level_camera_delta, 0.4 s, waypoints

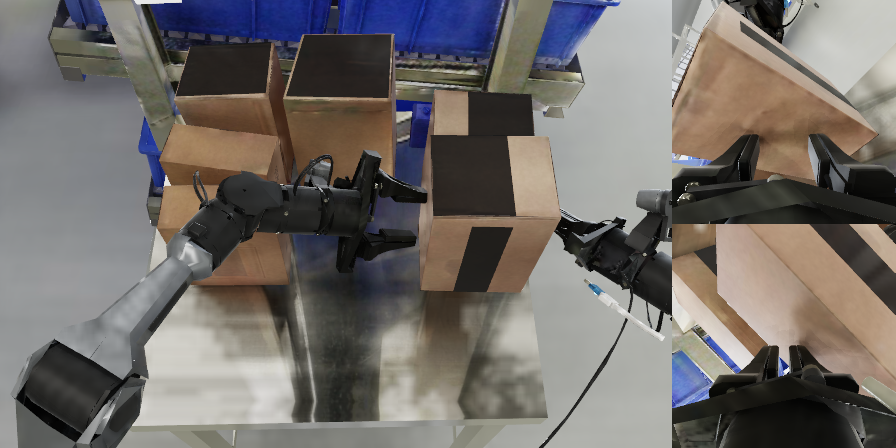R 251 673 390, -64 25 73, -65 -68 -33, 9. L 72 667 390, 92 37 13, -23 78 -58, 46. Camera 881, -3 87 50, 100 3 0

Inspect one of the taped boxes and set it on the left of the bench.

R450405503501490518501 L469424485498500494499
